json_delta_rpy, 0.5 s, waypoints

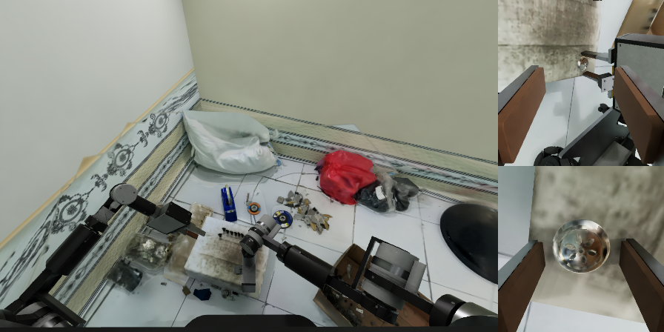R 419 4 116, 0 0 -100, 100 -3 0, 42. L 514 185 285, -10 -70 -71, -11 -70 71, 38. Base. Camera 134 -1 1072, 67 1 -75, 0 -100 -1

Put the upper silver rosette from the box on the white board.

{"right": {"position": {"x": -1.1, "y": 0.5, "z": 42.9}, "rotation": {"roll": -0.1, "pitch": 0.0, "yaw": 0.0}}, "left": {"position": {"x": -0.2, "y": 0.0, "z": 0.0}, "rotation": {"roll": 0.0, "pitch": 0.0, "yaw": -0.1}, "grip": 0.52}}
